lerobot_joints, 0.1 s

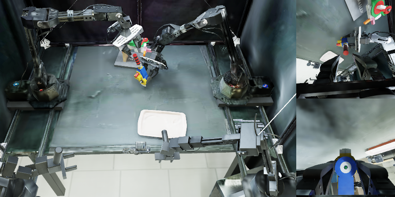R joints -31 28 15 60 64 69, 70 -24 66, -67 40 -63, -64 -74 20, 39. L joints 8 7 -6 0 73 -127, 61 24 242, 3 -26 -97, 70 -69 20, 41. Camera -883 -16 1017, 65 -2 -76, -2 -100 0
{"right_j1.pos": -31.5, "right_j2.pos": 27.9, "right_j3.pos": 14.6, "right_j4.pos": 59.9, "right_j5.pos": 64.1, "right_j6.pos": 69.2, "right_grip.pos": 64, "left_j1.pos": 7.9, "left_j2.pos": 7.2, "left_j3.pos": -5.7, "left_j4.pos": 0.4, "left_j5.pos": 73.3, "left_j6.pos": -126.9, "left_grip.pos": 68}

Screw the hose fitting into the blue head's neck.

{"right_j1.pos": -31.5, "right_j2.pos": 27.9, "right_j3.pos": 14.6, "right_j4.pos": 59.9, "right_j5.pos": 64.1, "right_j6.pos": 69.2, "right_grip.pos": 0, "left_j1.pos": 8.3, "left_j2.pos": 5.5, "left_j3.pos": -4.5, "left_j4.pos": -0.4, "left_j5.pos": 72.8, "left_j6.pos": -153.4, "left_grip.pos": 70}
